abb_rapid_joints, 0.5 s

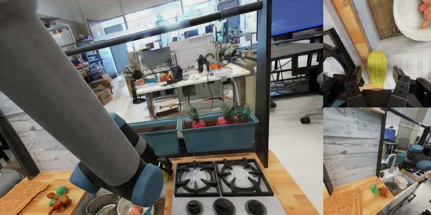R joints -201 24 50 -186 -100 171, 670 -159 192, 29 -30 -91, 27 94 -22, 58. Camera 246 -323 625, 90 23 -38, 17 -96 -21
MoveAbsJ [-201.0,24.1,49.9,-186.1,-100.0,170.9], vmax, fine, tool0;
g_MoveTo 58.0;

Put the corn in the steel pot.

MoveAbsJ [-201.0,24.4,49.3,-185.7,-100.0,170.8], vmax, fine, tool0;
g_MoveTo 0.4;
